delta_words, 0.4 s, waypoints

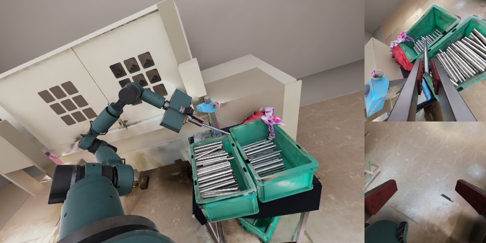R 483 835 -220, 43 87 26, 55 -2 -84, 86. L -49 354 526, 67 74 -5, -47 37 -81, 10. Base. Head 58 43. Camera 645, -18 52 84, 94 33 0

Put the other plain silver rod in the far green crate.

R right 0 L right 9 down 1 near 25 tipaway 2 cw 3 tipleft 2 close 10 B500500500 E500500
